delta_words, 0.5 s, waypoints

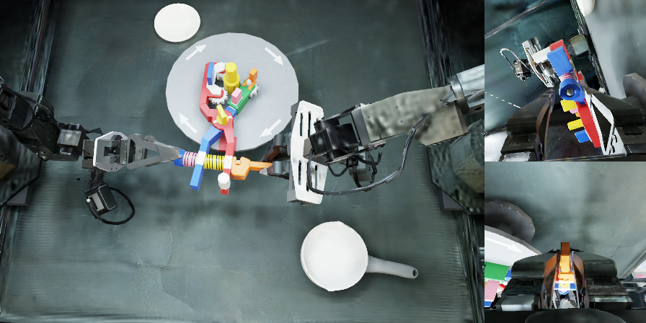R 36 650 214, -50 87 4, -9 0 -100, 10. L -108 648 236, 99 -2 -14, 7 93 36, 38. Camera 776, 0 95 33, 100 0 0

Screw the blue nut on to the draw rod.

R left 1 tipaway 0 close 10 L left 1 up 2 near 1 tipnear 55 cw 1 tipleft 11 open 1
